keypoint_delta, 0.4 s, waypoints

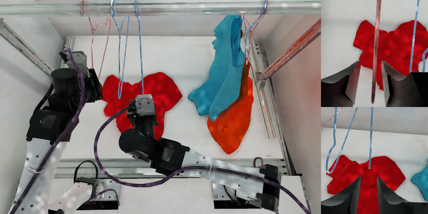R -49 579 229, -8 15 99, 100 0 9, 28. L -224 584 292, 1 57 82, 100 -7 4, 36. Camera 900, 1 94 35, 100 -1 0

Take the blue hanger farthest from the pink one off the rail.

R498497525504500501495500500 L499474469507462521498465522
